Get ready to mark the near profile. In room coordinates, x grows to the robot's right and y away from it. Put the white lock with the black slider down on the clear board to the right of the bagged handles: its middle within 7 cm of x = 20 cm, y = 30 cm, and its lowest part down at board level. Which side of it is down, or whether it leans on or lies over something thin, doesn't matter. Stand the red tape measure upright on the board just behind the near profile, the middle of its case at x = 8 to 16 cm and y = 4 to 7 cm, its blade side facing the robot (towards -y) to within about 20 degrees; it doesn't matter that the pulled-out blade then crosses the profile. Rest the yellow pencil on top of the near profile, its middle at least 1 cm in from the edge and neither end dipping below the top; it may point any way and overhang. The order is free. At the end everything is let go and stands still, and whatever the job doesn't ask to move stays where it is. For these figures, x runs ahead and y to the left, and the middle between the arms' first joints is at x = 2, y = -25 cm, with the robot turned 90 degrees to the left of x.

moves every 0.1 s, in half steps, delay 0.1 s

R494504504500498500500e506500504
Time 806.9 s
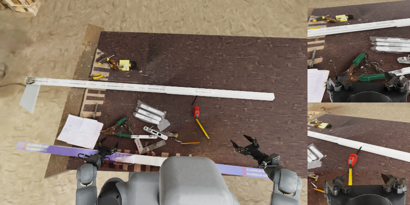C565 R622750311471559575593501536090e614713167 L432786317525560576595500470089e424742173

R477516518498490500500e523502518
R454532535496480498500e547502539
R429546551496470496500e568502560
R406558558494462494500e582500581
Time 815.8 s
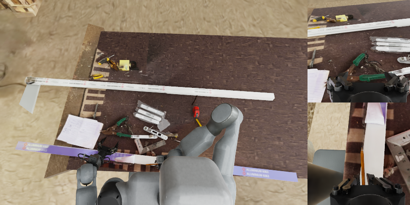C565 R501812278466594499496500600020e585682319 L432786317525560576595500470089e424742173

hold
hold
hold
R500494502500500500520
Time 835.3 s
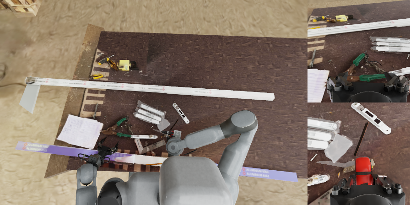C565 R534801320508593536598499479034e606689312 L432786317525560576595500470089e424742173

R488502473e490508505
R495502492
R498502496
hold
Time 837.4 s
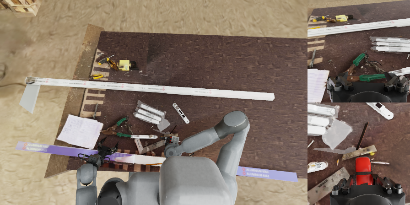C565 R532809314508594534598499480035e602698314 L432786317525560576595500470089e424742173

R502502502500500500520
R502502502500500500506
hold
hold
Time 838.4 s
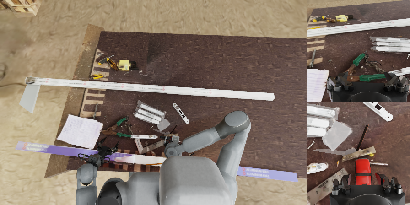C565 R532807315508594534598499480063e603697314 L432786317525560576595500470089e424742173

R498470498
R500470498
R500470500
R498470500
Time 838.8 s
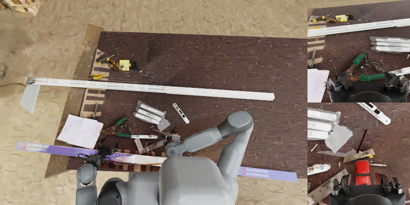C565 R532801315508594534598499480063e604693313 L432786317525560576595500470089e424742173

R498470500
R498482498
R500492498
hold
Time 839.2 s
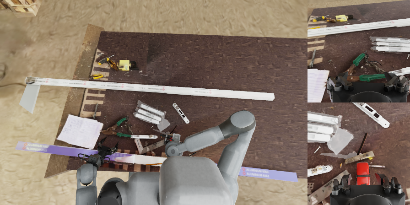C565 R532797315508594534598499480063e605691313 L432786317525560576595500470089e424742173

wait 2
R492498503502496502500e500498500
R467494518508480505500e496494502
R432490533515458511500e488484505
R404486530521440513500e480476507
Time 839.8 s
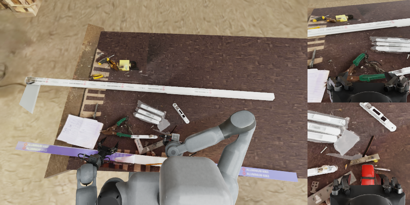C565 R527796318501592538599503490063e605690313 L432786317525560576595500470089e424742173

R385480516523424513500e475470510
R374482480521412511500e471466510
R384488446516406505500e469462510
R408502408512400497500e466460508
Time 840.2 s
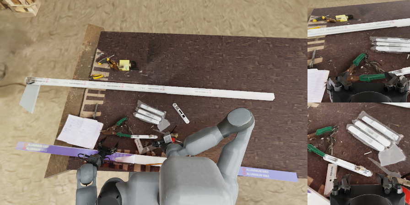C565 R501792318467584543587510548063e600684314 L432786317525560576595500470089e424742173

R444516385509402491500e466458506
R490530374505406484500e466458504
R528540378500414476500e468458502
R555542400500428472500e470464502
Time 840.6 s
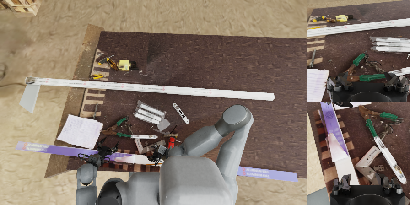C565 R491796294452586516534502594063e594677315 L432786317525560576595500470089e424742173

R567538423500444472500e472472502
R561530446501460478500e480480501
R540516469499476486500e488486501
R519508487500490494500e494492500
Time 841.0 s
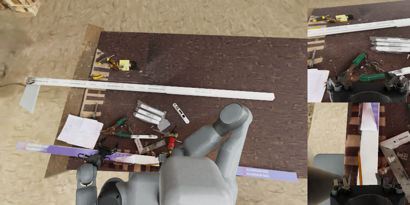C565 R503803278465594499496500600063e590671316 L432786317525560576595500470089e424742173

R504502498
hold
hold
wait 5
R500508500500500500461
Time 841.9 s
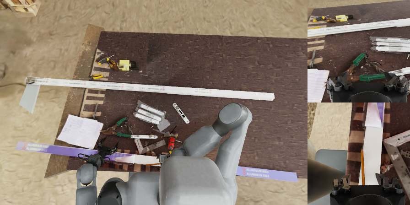C565 R504803278466594499495499600063e589671316 L432786317525560576595500470089e424742173

R502516502500500500461
R502520502498500500471
R502522504500500500490
R500522502
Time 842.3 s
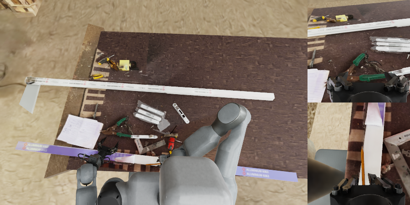C565 R504806278465594499495499600024e588673317 L432786317525560576595500470089e424742173

R500522500
R500520500498500500495
R500518502498500500495
R500514502500502498493
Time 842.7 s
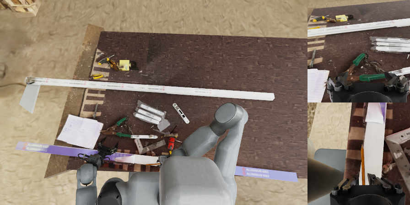C565 R504809278465594499494499600022e587676318 L432786317525560576595500470089e424742173

R500512500500502498495e506524504
R500510498500500500494e510522501
R498508502
R500508504500500500495
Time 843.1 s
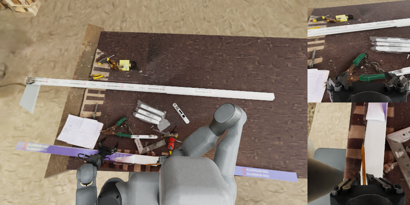C565 R504811278466594499495499600015e588679318 L432786317525560576595500470089e424742173

R500506504
R500504502500502500492
R500502500500502500494
hold
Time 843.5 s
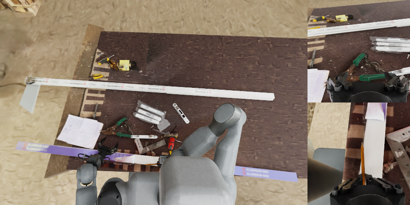C565 R504812278466594499495499600008e588680318 L432786317525560576595500470089e424742173

hold
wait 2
R500496500
R500490502
R501484510
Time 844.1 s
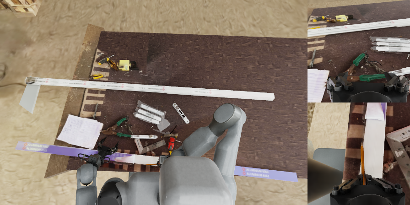C565 R504812278466594499495499600007e588679318 L432786317525560576595500470089e424742173

R499482520
R499488520
R499494518
R501498516
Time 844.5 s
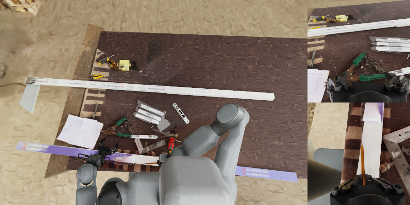C565 R504810280466594499495500600007e589677317 L432786317525560576595500470089e424742173

R499498516
R501500516
R501500512
R501500510
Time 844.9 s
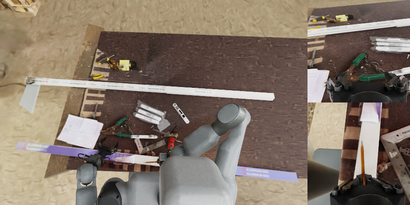C565 R504809282466594499495500600007e590676317 L432786317525560576595500470089e424742173

R500500506
R500500506
R500500506
R500500506
R500500504
hold
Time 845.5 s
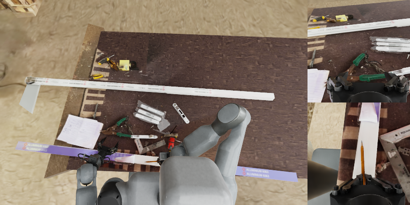C565 R504809283466594499495499600007e590676317 L432786317525560576595500470089e424742173

hold
R500504504
R500508506
R502512502
R500512498
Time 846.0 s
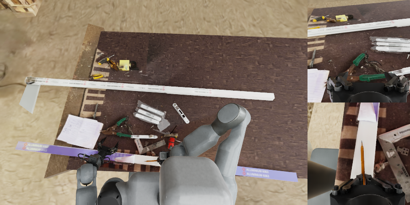C565 R505810284466594500495499600007e590676317 L432786317525560576595500470089e424742173

R500510496
R498508498
R498504498498500500515
R498502498498500500515
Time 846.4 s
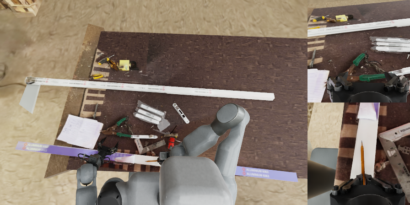C565 R505812284466594499495499600008e590677317 L432786317525560576595500470089e424742173

R498500498500500500512
hold
hold
R500500496
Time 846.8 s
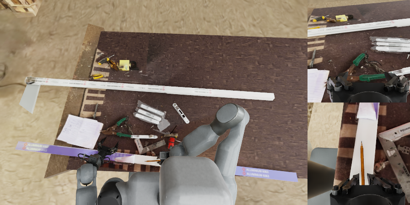C565 R505812284466594499495499600021e590677317 L432786317525560576595500470089e424742173

R500500496
R500494496500500500521
R500488498500500500521
R500478502500498500514
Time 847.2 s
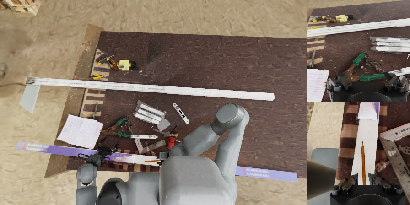C565 R504812283466594499495499600033e590677317 L432786317525560576595500470089e424742173

R502474502
R502472504
R502470504
R502470504
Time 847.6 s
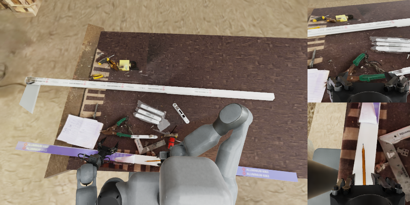C565 R505807283466594498495500600041e591672315 L432786317525560576595500470089e424742173

R502470506e501458486
R504472504e499454484
R506472506
R508472503
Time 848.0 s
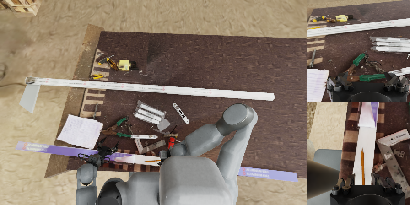C565 R505801283466594498495500600041e592665313 L432786317525560576595500470089e424742173

R506470506
R504482506e501472486
R502494504e496482494
hold
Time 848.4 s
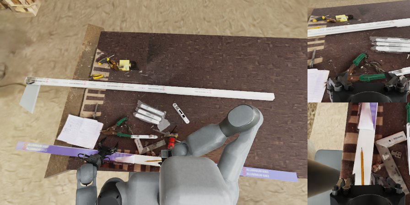C565 R506797284466594499495499600041e593660310 L432786317525560576595500470089e424742173

hold
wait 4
R505498510500502500500e510494493
R521494539502506502500e527480478
R543486579504512504500e553462452
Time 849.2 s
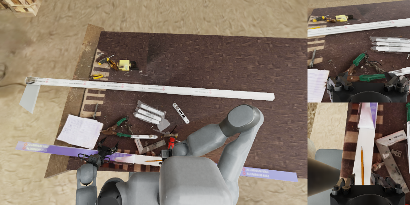C565 R507796284466594498495500600041e595658308 L432786317525560576595500470089e424742173

R568476614508518503500e573448427
R587462631508520505500e588446406
R603450627509520507500e599452385
R614442617509520511500e602464371
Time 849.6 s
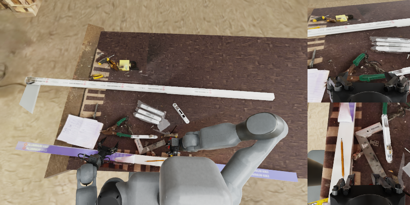C565 R523790306462592505505497600041e610649290 L432786317525560576595500470089e424742173

R616440588505516514500e597482367
R614446563503512512500e590500372
R599454540501508514500e578516385
R577466517499506514500e564526404
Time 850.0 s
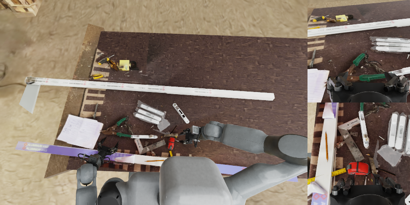C565 R543781316456589507510498599041e625646270 L432786317525560576595500470089e424742173

R559478508499504510500e547528429
R532486504500502506500e529520456
R515494507e513510481
R504498504
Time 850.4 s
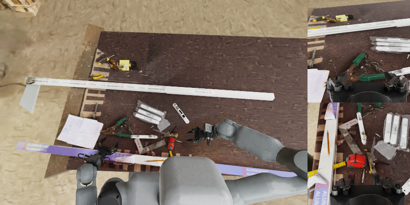C565 R553777317450587506512499599041e634650257 L432786317525560576595500470089e424742173

hold
hold
hold
hold
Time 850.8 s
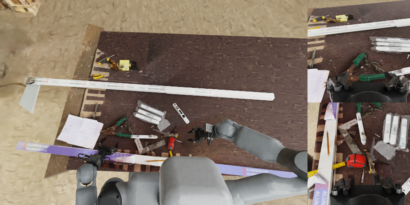C565 R553777317450587507512499599041e634650256 L432786317525560576595500470089e424742173

hold
hold
hold
hold
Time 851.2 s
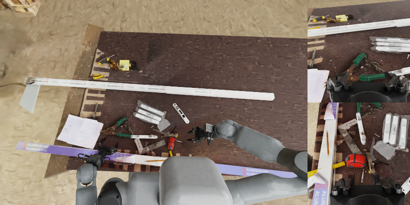C565 R553777317450587507512499599041e634650256 L432786317525560576595500470089e424742173

hold
hold
hold
hold
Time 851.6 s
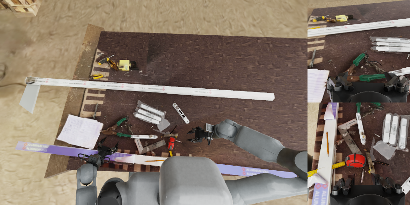C565 R553777317450587507512499599041e634650256 L432786317525560576595500470089e424742173

done
